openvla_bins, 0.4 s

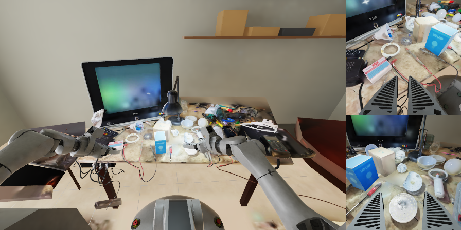R 117 169 847, -42 13 90, 86 -25 44, 103. L -318 201 782, 34 32 88, 87 24 -43, 27. Base. Camera 642, 0 -86 -50

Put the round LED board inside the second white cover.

128 134 131 128 128 128 220 128 128 128 128 128 128 60 128 128 128
